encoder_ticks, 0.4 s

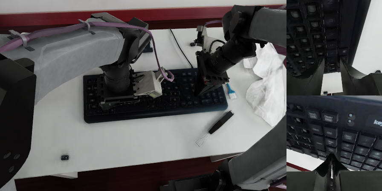R joints -14 105 65 -54 -20 -13, 268 -244 32, 2 34 -94, -3 -94 -34, 0. L joints -40 117 84 -61 5 52, 267 20 31, -11 -2 -99, -99 4 11, 27. Camera 45 -1 558, 40 -14 -91, -16 -98 8
1888,3239,2785,1438,1824,1904,0,1590,3376,3001,1356,2104,2639,27

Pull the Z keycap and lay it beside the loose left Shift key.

1885,3242,2745,1459,1831,1901,0,1592,3391,3001,1354,2106,2641,12
